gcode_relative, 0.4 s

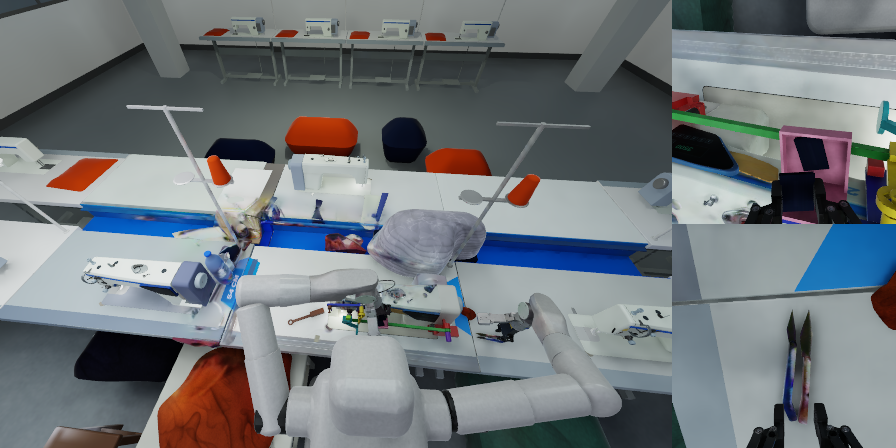R 282 -625 70, 0 0 -100, 99 -15 0, 25. L 296 -92 271, 1 -32 -95, 3 95 -32, 25. Camera -42 72 1210, 64 0 -77, -1 -100 -1

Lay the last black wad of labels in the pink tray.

T1 G91 G1 X0.0 Y0.0 Z0.0 A0.0 B0.0 C0.0 S24.9
T2 G91 G1 X0.0 Y0.5 Z-4.3 A0.0 B0.0 C-0.4 S4.6
